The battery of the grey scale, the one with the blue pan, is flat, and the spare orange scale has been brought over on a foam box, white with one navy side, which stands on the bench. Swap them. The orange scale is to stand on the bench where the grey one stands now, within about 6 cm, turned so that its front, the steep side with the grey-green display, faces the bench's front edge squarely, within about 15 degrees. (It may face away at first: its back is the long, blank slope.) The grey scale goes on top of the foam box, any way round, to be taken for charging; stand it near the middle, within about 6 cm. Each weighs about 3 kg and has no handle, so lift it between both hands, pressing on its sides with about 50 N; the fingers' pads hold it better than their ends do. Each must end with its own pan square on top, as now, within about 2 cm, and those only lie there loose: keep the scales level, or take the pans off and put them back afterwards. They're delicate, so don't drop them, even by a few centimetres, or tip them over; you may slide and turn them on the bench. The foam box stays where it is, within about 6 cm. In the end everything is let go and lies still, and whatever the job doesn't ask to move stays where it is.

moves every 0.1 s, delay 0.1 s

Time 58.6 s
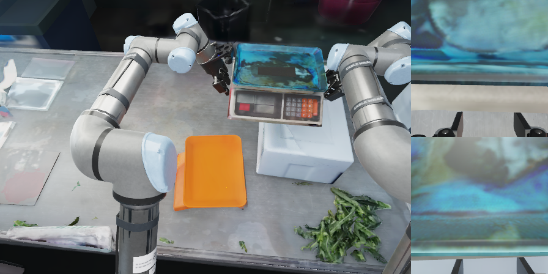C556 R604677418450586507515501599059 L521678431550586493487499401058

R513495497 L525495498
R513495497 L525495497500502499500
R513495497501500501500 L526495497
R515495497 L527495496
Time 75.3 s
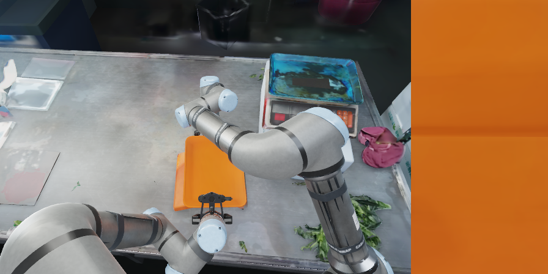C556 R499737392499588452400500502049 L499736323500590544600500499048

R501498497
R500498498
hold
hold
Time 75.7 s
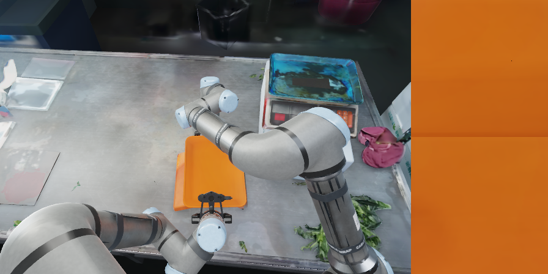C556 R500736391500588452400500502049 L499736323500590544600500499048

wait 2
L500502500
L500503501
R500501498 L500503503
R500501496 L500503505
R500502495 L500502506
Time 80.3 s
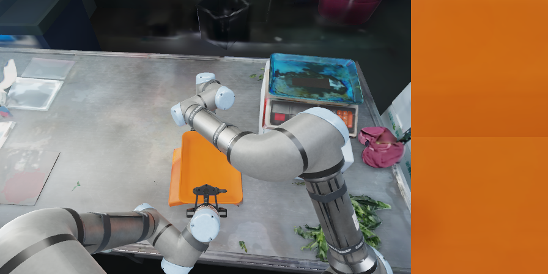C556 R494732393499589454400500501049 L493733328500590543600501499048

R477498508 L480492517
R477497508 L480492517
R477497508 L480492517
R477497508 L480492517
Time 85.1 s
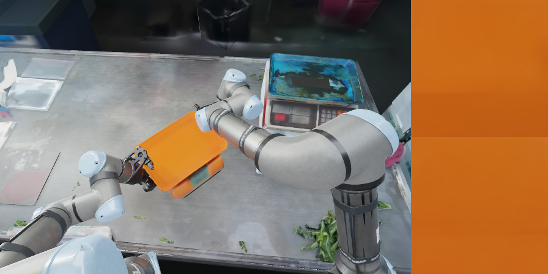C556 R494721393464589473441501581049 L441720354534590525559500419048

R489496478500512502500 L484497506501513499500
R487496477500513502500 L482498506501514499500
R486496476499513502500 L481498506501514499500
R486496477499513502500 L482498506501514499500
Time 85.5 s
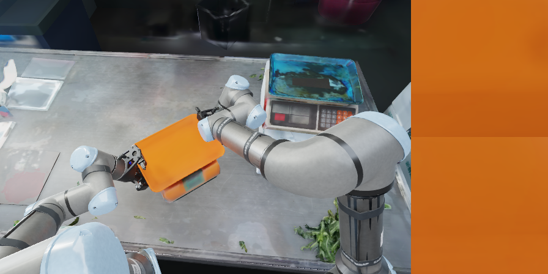C556 R493720388461589477451500587049 L436720355537591521550500414048

R485495478500512502500 L482498506501513498500
R483495478500512501500 L482498507501513498500
R482495479500512501500 L481499507501513498500
R481496479500512501500 L481499507500513498500
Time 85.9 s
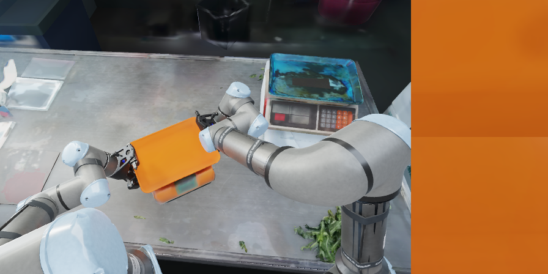C556 R491720383458589481460501592049 L431720356539590517541500409048

R480496479500512501500 L481499507500513499500
R482496482500510502500 L484499506500511499500
R481496483500510502500 L483500506500511499500
R480496484500510502500 L483500506500511499500
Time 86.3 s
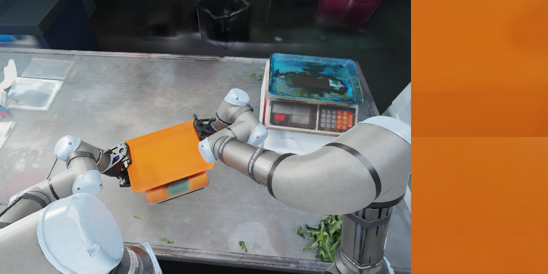C556 R488720378457589486470501596049 L425720358541590513530500405048

R478496484501510502500 L482501506500511499500
R477496484501510501500 L481501506500511499500
R476496484501510501500 L480501506500511499500
R476496484501510501500 L480501506500511499500
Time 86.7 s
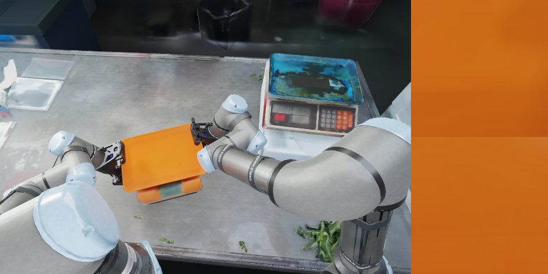C556 R485721375456589489478501598049 L420720359542590510523500403048

R478495486501509502500 L483501505500509499500
R478495488501508502500 L483501505500509499500
R477496489501508502500 L483502506500508499500
R475496490501507502500 L482502506500508499500
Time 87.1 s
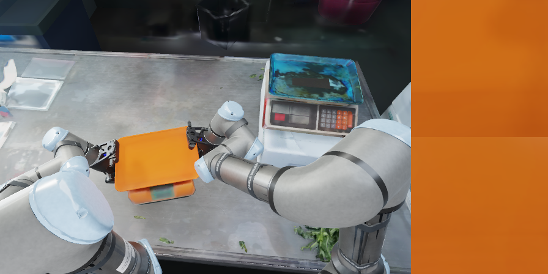C556 R480720371455589493486501599049 L415720360542590507515500401048

R474496490501507501500 L481502506500508499500
R473496490500507501500 L481502506500508499500
R472496490500508501500 L480502507500509499500
R472496491500508502500 L480502507500509499500
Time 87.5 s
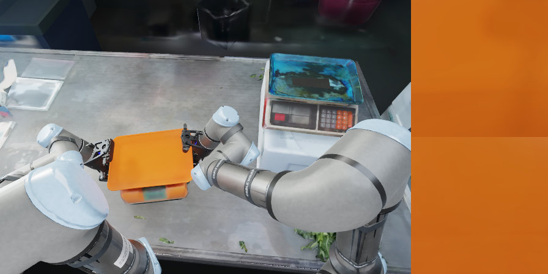C556 R475721368455589495492501600049 L409720362543590504509500400048

R472496491501508502500 L480502507500509499500
R477496493501506502500 L486502504499507498500
R477496495501505502500 L486502504499506498500
R476496496501504501500 L486502504499505499500
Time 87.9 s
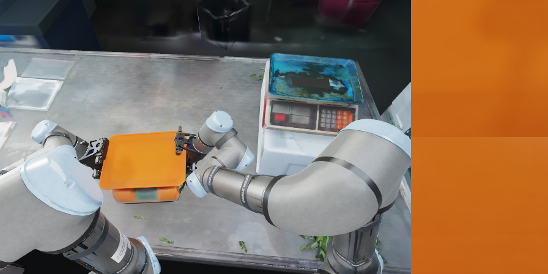C556 R470721366454589498498501600049 L404721364543590501502501400048

R474496497501504501500 L484502504499505499500
R472497497501504501500 L482502504499505499500
R471498497501504501500 L481502505500505499500
R470497498501505502500 L480502505500505499500
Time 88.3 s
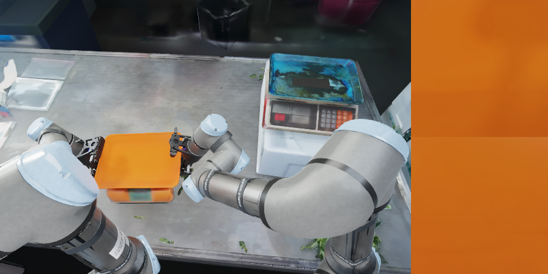C556 R466721365455589500502501600049 L399721365543590499498500400048

R469497498501505502500 L480503505500505499500
R469497498501505502500 L480503505499505499500
R475496499501503502500 L486502504499504499500
R475496500501502501500 L486502503499503499500
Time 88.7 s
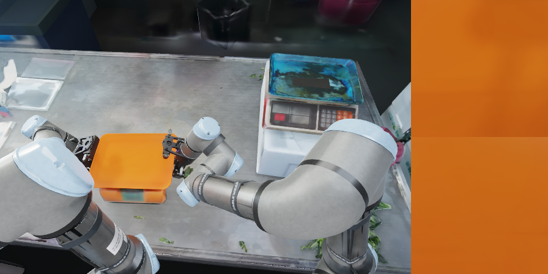C556 R460722363454589502506501600049 L394721366543590498494500400048

R474496501 L485502503
R472497502501502501500 L483503503
R470497502 L482503503500502499500
R470497502 L481503503
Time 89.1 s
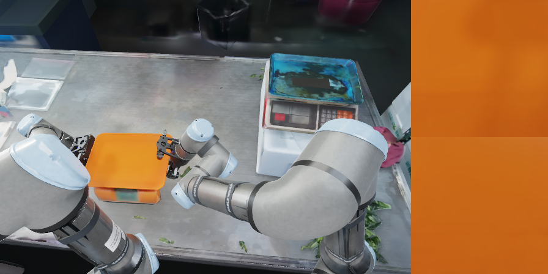C556 R455722363455589503508501600049 L389722367543590497493500400048

R469497503 L481503503
R469497503501501502500 L480503502499502499500
R469497503 L480503502
R474497502 L486502501
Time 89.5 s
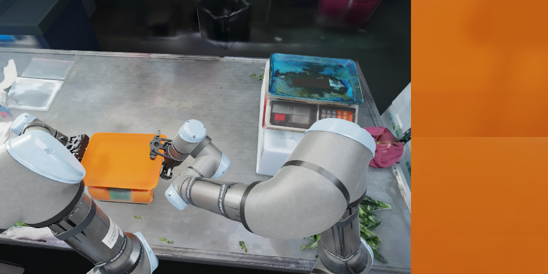C556 R449722363455589503509501600049 L383722368542590497491501400048

R474496504 L486502501
R474496505 L485502502
R472496506 L483503502
R471496506 L482503503
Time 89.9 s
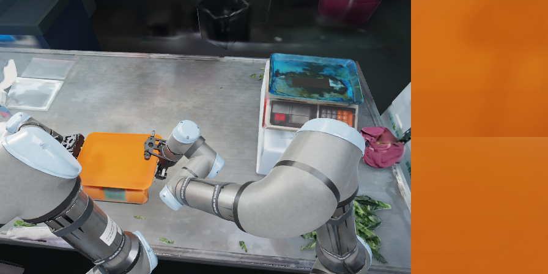C556 R444722364455589504509501600049 L378722369542591496491500400048

R470497506 L481503503
R470497506 L481503503
R470497506 L481503503
R470497506 L481503503
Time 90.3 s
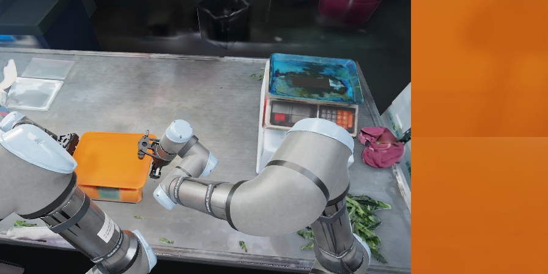C556 R439723365455589504509501600049 L373722370542591496491500400048

R475496505 L486503502
R475496505 L486503502
R475496506 L486503503
R473497507 L484503503
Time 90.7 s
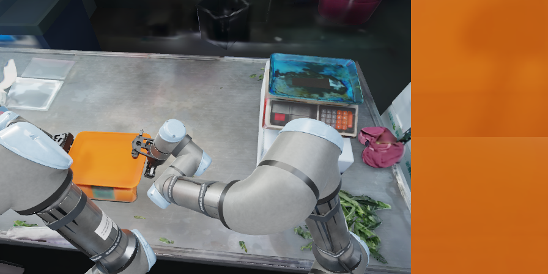C556 R434723366455589504509501600049 L368723371542591496491500400048

R472497507 L482503504
R471497508 L481503504
R470497508 L481503504
R470497508 L481503505
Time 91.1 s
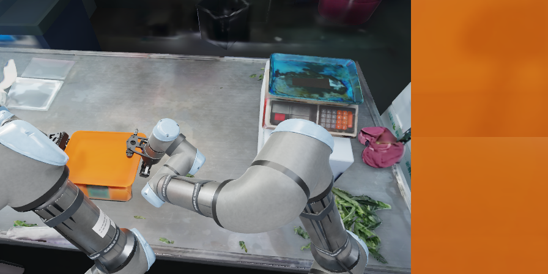C556 R428723367455589504509501600049 L362723372542591496491500400048

R470497508 L481503505
R476496506 L487503503
R476497506 L487504503
R476498506 L487505503
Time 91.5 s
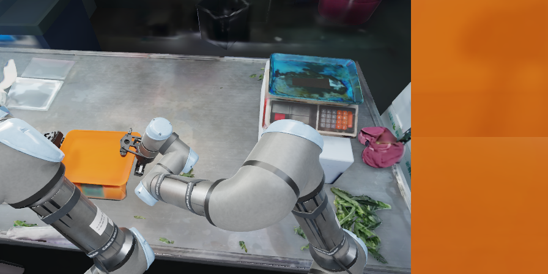C556 R423724368455589504509501600049 L357724373542591496491500400048

R474498507 L485505504
R472499508 L483506505
R471499508 L482506505
R471499508 L482506505
